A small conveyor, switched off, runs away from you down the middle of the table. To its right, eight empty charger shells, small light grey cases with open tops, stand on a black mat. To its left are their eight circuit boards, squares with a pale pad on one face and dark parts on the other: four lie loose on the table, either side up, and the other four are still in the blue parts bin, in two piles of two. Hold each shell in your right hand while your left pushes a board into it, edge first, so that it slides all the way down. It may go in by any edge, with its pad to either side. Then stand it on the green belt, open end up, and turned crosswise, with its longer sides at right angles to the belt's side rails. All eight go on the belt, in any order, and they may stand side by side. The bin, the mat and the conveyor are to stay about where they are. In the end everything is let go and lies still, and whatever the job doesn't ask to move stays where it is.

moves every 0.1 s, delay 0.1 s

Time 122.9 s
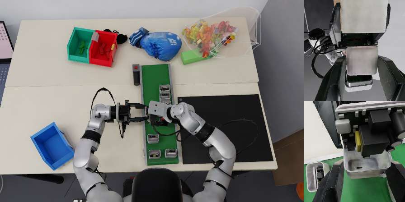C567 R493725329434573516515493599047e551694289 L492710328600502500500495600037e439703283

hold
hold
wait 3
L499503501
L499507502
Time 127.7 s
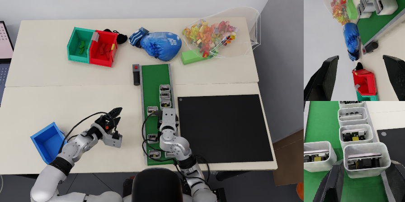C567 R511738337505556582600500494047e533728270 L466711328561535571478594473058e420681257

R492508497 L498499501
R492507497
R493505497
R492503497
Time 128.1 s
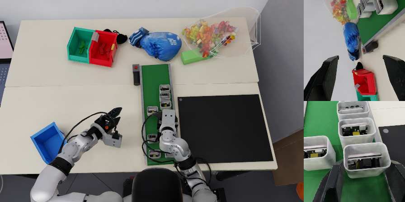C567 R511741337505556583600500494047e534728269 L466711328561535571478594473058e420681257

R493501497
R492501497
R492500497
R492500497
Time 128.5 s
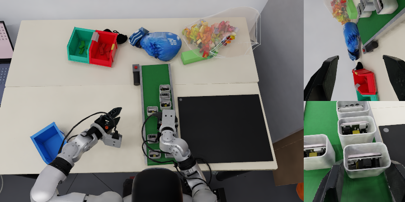C567 R510741337505556583600499494047e534728269 L466711328561535572478594473058e420681257

R494500497
R496500497
R497500498
R498500499
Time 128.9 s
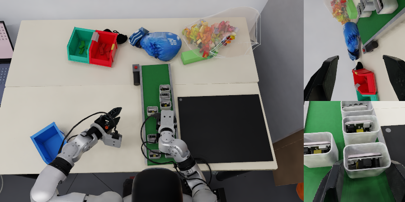C567 R509741336504555583600499496047e534728269 L466711328560535572478594473058e420681257

hold
hold
R499500500500500501514
R499500500500500500508
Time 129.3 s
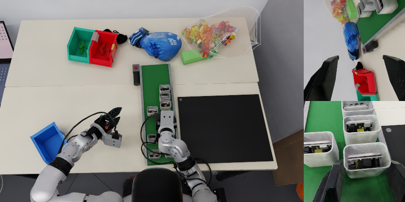C567 R509741336504556583600499496050e534728269 L466711328560535572478594473058e420681257

R500500500500500500505
hold
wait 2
R501486496
R501471491502500500500
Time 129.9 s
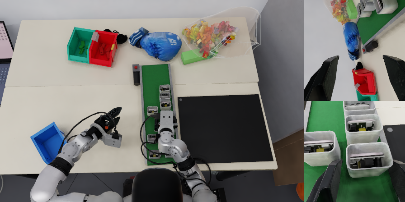C567 R509741336504556583600499496056e533728269 L466711328560535572478594473058e420681257

R506452486508498501500
R511442483514496500500
R518452486514493500520
R521468490511492500520
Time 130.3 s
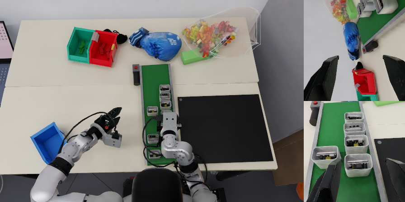C567 R512723331500545589600499500064e533728269 L466711328560535572478594473058e420681257

R515486495505494500511
R505495498502496501500
hold
hold
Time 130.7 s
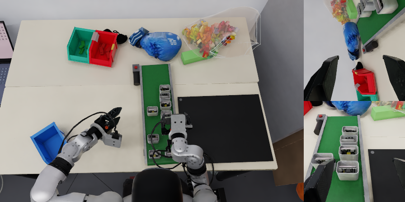C567 R516720330496540592600499505075e537728269 L466711328560535572478594473058e420681257

hold
hold
hold
hold
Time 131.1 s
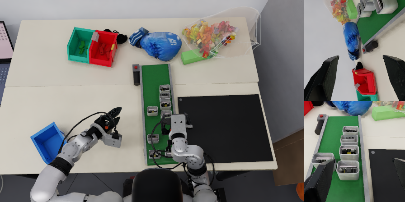C567 R516720330496540592600499505075e537728269 L466711328560535572478594473058e420681257

hold
hold
hold
hold
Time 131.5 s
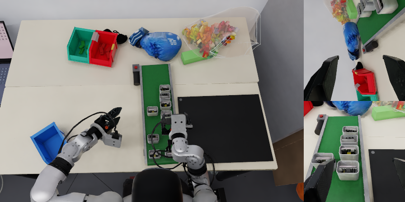C567 R516720330496540592600499505075e537728269 L466711328560535572478594473058e420681257

hold
hold
hold
hold
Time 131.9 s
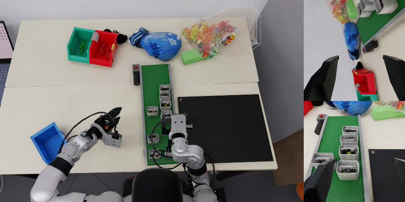C567 R516720330496540592600499505075e537728269 L466711328560535572478594473058e420681257

done
